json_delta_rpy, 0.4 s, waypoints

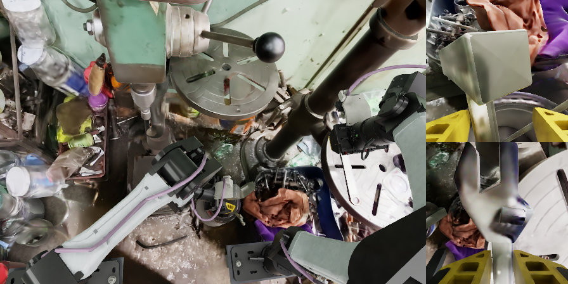R 241 -400 516, 27 -22 -94, 2 -97 24, 17. L 193 -202 176, -15 -89 -43, -99 14 5, 51. Camera 21 39 1013, 41 -21 -89, -10 -98 19

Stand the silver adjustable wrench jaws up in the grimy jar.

{"right": {"position": {"x": 25.6, "y": 28.0, "z": -11.1}, "rotation": {"roll": -3.5, "pitch": -10.4, "yaw": -9.3}, "grip": 0.00}, "left": {"position": {"x": 8.4, "y": 20.1, "z": 50.4}, "rotation": {"roll": -4.8, "pitch": -6.3, "yaw": -2.0}}}
